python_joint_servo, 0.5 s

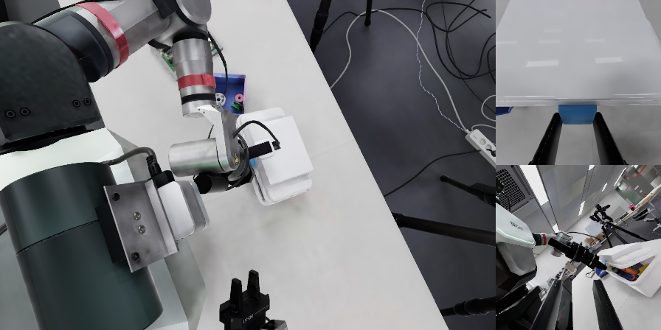R joints 16 -47 27 -90 14 -77 -19, 115 -157 261, 40 88 25, 70 -11 -71, 42. L joints -66 45 -89 -129 25 84 -14, 216 94 155, 28 -2 -96, -6 -100 0, 43. Camera 182 -23 918, 6 14 -99, 91 -40 0
right.servo_j([0.283, -0.822, 0.464, -1.564, 0.242, -1.339, -0.325])
right.gripper.move(0.042)
left.servo_j([-1.155, 0.782, -1.562, -2.247, 0.439, 1.459, -0.236])
left.gripper.move(0.043)

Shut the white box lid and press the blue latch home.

left.servo_j([-1.111, 0.752, -1.598, -2.169, 0.393, 1.403, -0.232])
left.gripper.move(0.041)
